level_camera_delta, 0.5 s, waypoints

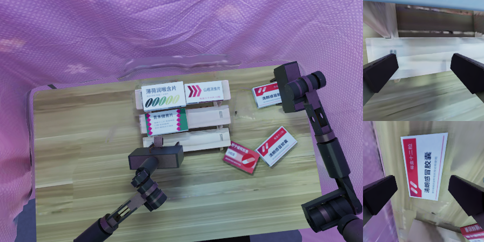R 339 1032 323, -6 98 19, 24 20 -95, 78. L -55 1032 129, 18 90 40, 98 -21 3, 80. Camera 1099, 0 98 21, 100 0 0

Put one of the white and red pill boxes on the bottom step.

R503537512494500497501 L499504498499500500500
